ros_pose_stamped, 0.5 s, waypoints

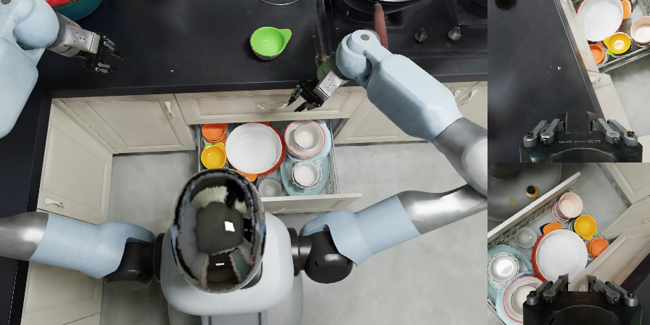R 430 -199 765, 7 36 -93, 61 73 32, 25. L 513 285 895, 33 -21 -92, -87 32 -38, 30. Camera -28 -30 1645, 31 -2 -95, -4 -100 0
right_pose: {position: {x: 0.4302, y: -0.1991, z: 0.7650}, orientation: {x: -0.322, y: -0.928, z: -0.184, w: 0.028}}
right_gripper: {position: 0.0251}
left_pose: {position: {x: 0.5129, y: 0.2845, z: 0.8947}, orientation: {x: -0.556, y: 0.807, z: -0.182, w: 0.077}}
left_gripper: {position: 0.0295}

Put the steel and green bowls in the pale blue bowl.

right_pose: {position: {x: 0.5666, y: -0.1850, z: 0.8582}, orientation: {x: -0.399, y: -0.903, z: -0.155, w: -0.017}}
right_gripper: {position: 0.0263}
left_pose: {position: {x: 0.5129, y: 0.2846, z: 0.8945}, orientation: {x: -0.556, y: 0.807, z: -0.182, w: 0.077}}
left_gripper: {position: 0.0299}
